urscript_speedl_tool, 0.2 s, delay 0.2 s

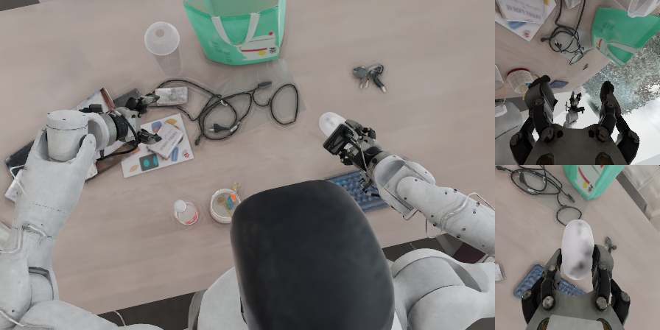R 239 1142 354, -43 59 68, 62 -36 70, 55. L -223 1085 380, 55 71 44, 9 -57 82, 84. Camera 1332, 0 97 23, 100 0 0

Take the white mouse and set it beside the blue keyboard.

speedl(in_tool([-0.207, 0.122, -0.084, -0.20, -0.03, 0.47]), a=5) # right
rq_move(165) # right
speedl(in_tool([0.000, 0.000, 0.000, -0.01, -0.01, 0.00]), a=5) # left
rq_move(74) # left
